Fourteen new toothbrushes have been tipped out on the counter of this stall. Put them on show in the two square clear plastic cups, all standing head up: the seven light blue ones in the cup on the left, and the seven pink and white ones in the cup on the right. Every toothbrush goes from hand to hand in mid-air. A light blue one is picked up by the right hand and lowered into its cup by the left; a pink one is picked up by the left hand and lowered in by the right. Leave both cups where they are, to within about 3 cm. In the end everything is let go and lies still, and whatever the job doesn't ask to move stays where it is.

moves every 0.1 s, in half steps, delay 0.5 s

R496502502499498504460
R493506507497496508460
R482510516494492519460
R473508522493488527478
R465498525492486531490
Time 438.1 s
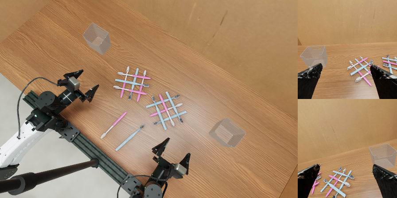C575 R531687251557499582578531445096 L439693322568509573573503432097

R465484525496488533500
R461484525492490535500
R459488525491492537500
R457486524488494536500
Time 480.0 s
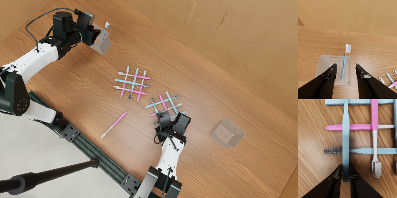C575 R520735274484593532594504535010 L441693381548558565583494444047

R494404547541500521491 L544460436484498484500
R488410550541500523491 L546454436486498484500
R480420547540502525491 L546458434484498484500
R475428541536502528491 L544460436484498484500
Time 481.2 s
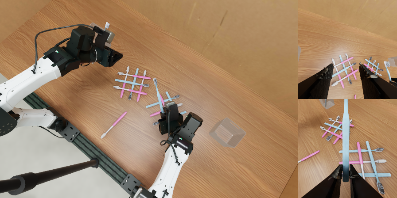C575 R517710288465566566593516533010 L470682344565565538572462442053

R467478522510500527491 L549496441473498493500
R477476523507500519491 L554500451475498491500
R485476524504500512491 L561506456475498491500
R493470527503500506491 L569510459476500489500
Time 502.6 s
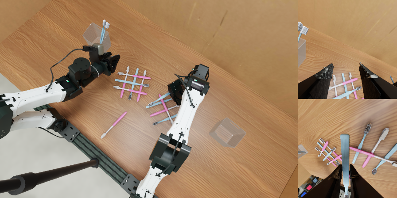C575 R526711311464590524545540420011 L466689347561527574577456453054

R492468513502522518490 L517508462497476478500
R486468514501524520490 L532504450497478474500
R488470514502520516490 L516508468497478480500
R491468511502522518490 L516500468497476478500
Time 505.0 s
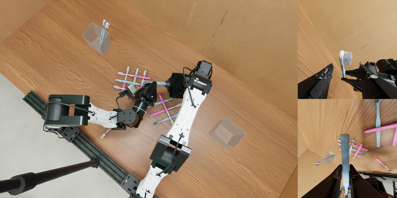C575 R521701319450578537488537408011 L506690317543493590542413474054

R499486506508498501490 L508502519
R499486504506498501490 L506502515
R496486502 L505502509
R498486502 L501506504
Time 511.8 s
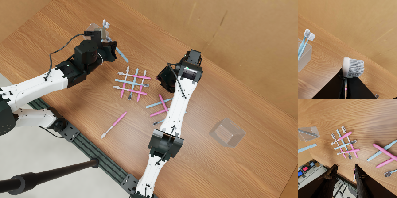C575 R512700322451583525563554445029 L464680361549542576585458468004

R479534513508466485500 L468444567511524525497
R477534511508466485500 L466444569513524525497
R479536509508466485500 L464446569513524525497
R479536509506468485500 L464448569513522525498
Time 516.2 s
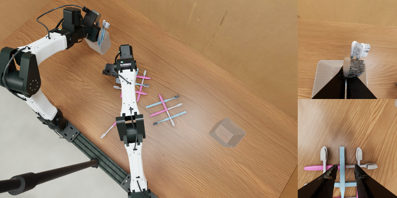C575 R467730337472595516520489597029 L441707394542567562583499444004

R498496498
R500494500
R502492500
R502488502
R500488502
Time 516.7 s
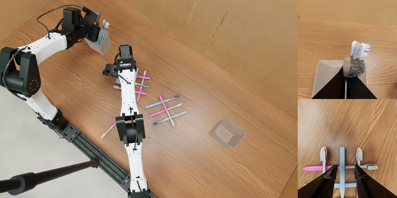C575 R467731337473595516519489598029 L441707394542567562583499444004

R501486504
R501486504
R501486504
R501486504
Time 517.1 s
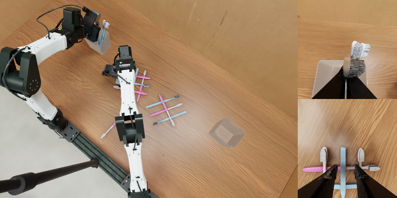C575 R467732336474595515519490598029 L441707394542567562583499444004

R501486504
R501486504
R501486504
R500486502
R501486504
R500486502
R501486504
R500488502
R501486504
R500488502
R494492497
R489500491500504500500
R484508488
R482516488500504500500
R487518490
R495514491
R499508496
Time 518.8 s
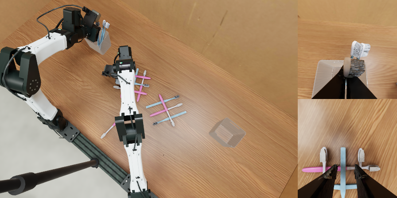C575 R467732336474595516518489598029 L441707394542567562583499444004

R502506500502506502500
R502502500502506502500
R502500498
R502502498
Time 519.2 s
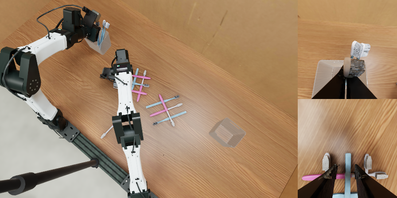C575 R464737334474595515518489598029 L441707394542567562583499444004

hold
hold
R502504500498502500500
R502506500
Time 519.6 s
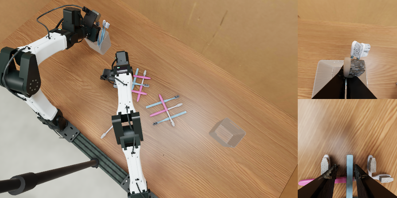C575 R464738334474595517519488597029 L441707394542567562583499444004

R500506500
R502506500
R502506500
R502506500
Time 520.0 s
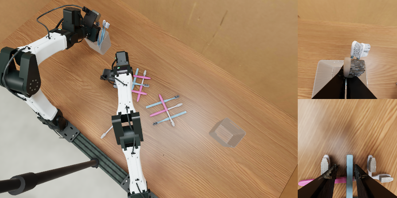C575 R464738334474595517520488597029 L441707394542567562583499444004

R502506500
R500506500
R502506500
R502506500
R502506500
R502506500
R502506500
R502506500
R500506500
R502506500
R502506500
R502506500
R502506500
R502506500
R502506500
R502506500
R500506500
R502506500
R500506500
R500506500
R502506500
R502506500500500500470
R500508500500498500470
R502508498498500500491
R502508498498500500491
R500510498498500500491
R502510498
R500484502500498500491
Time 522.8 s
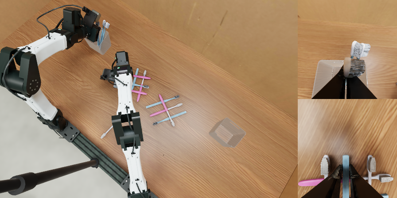C575 R464738334474595518520487597010 L441707394542567562583499444004

R499456504 L502498502502502502498
R503430510501506506491
R506418517504514512491
R511444509494528515491
R515462506486538520491
R519456510487546524491
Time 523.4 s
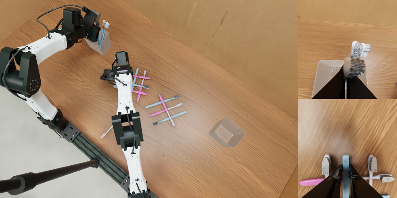C575 R464737333474596514520491598010 L441707394542567562583499444004

R521454509485550526491
R522460501481552527491
R520458501483552526491
R524472495479552527491
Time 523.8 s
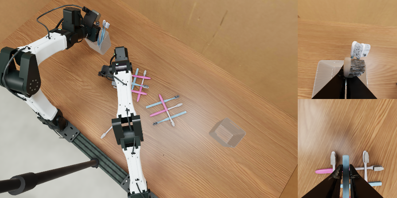C575 R464728333473595514526493596010 L441707394542567562583499444004

R527472490479552527491
R531468490479552527491
R533462492481552527491
R534460496481552529491
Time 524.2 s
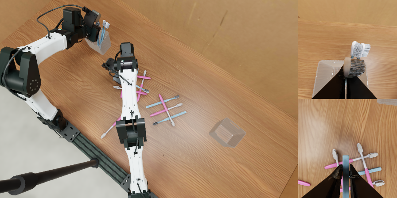C575 R467720333467593515549504587010 L441707394542567562583500444004

R533464494481550529491
R533468492481550529491
R535470489479550529491
R535470489479548529491 L500498500500500500509
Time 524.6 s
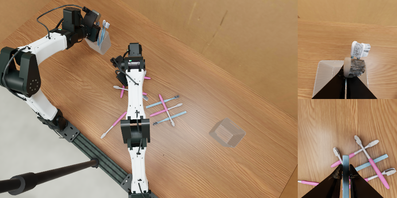C575 R472719331462591513568519570010 L440707394542567562583500444004

R535472491479548529491
R535474489479548529491 L500500500500500500521
R535474489479548529491 L500500500500500500521
R535472489479548529491 L498494498500500500510
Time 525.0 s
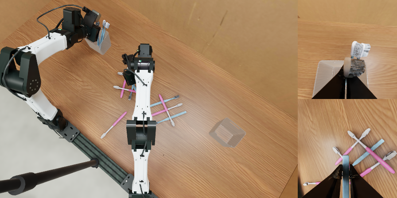C575 R478716330455588514581533548010 L440707394542567562583500444004

R535472491479548529491 L496488497
R533474492479544529491 L488464483504500498500
R533474492479542529491 L480438468506498497500
R524476495485532524491 L478430467507498495500
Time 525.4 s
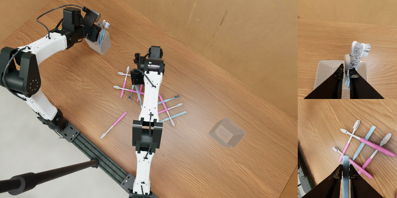C575 R485715328449584516585549518010 L440707394542567562583500444024

R521476493487530522491 L484416456513496490500
R519476492486528520491 L490424441515494488500
R521478491485528522491 L494432424512494484500
R517476494490522517491 L497444446508494487500
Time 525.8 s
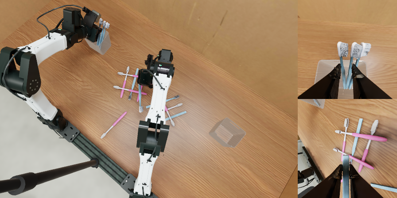C575 R490714327444581518582558495010 L440707393542567561583500444024

R519478492490522517491 L515458444510494485519
R519480490488522518491 L530474432510492485519
R521478489486524520491 L535480413510492483509
R519478492490520515491 L524476432508490485500
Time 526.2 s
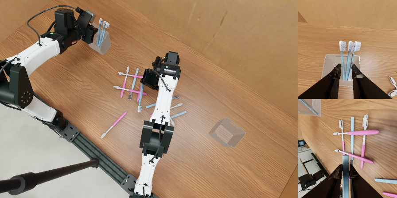C575 R495713326440577521573563476010 L437696385542561567584501446024

R519478492490520517491 L522480437508488483512
R519480490488522518491 L526488432508486481512
R523478489486524520491 L532496419508486481505
R521478491488522518491 L520492437506486483500
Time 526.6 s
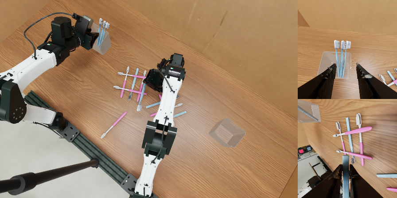C575 R498713325437575522566566463010 L442692375546554571584499446042

R522482495488522518491 L517492441506484483500
R522488495488522520491 L520494437508484481500
R524494497486524520491 L527496426510484481500
R522498495486520518491 L513496444506484483500
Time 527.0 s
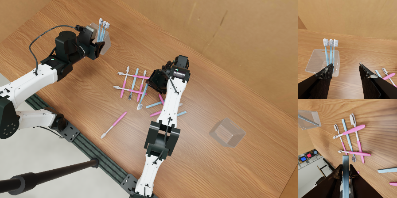C575 R501712323435573523557566452010 L448690363549546575585497447054

R519504493484520520491 L510502448506482485500
R521512493483520522491 L513506444506480485500
R523518493481522523491 L521512431506482485500
R521522493482520520491 L508510451504480487500
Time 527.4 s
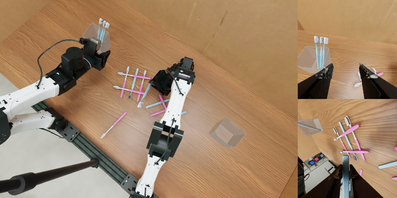C575 R504711323434570526549566443010 L454690354550539577585494448054

R521524493481520523491 L504508453504478487500
R521526491477520525491 L509512446506478487500
R525526491475522525491 L518516435508480487500
R524522497482520520491 L504516453505480491500
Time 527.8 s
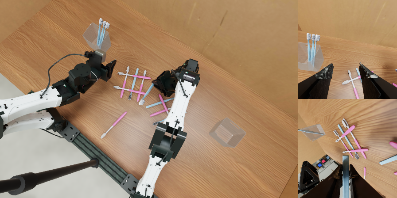C575 R507710323432568528538565435010 L461691343551532580586490449054

R525510503486520520491 L502510455507478491500
R524506501485520522491 L510500450510480485500
R528508500483522524491 L520498439510480483500
R527510503486520520491 L511498456508482487500
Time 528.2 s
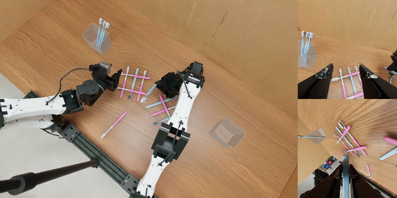C575 R510711321430565529526562426010 L468691332550524583586486451054

R519514508484520520491 L515490458510480487500
R511516511483520522491 L528482450512482482500
R508520513481522525491 L539486439512484486500
R509520511485518522491 L524490455511484493500
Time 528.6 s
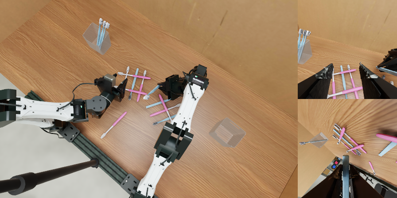C575 R514711320427562531513556418010 L474692320548516586587483454054

R494524519484518520491 L535490471511484495500
R478530529484516520491 L552490483511484493500
R464536531481516523491 L572494483512486498500
R458532519480512521491 L566498512511490505500
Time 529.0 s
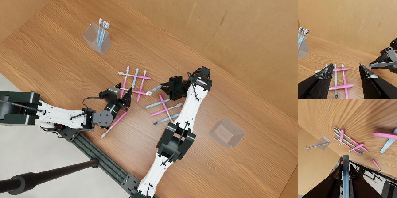C575 R515712320426559532501549413010 L480692310545507589588478457054

R463526511484506516491 L556494541509494509500
R474518505489504511491 L548490558507496505500
R486512504495504509491 L539488551
R490512501495502509491 L539492539
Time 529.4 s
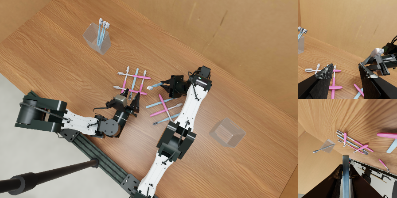C575 R515712325426556537491546412010 L489691306539498592588470462054

R490506499497500508491 L539494535502506502500
R492502501499500506491 L537494536502506500500
R492502501499498506491 L532494530500506498500
R492496501501498504491 L529496522500506498500
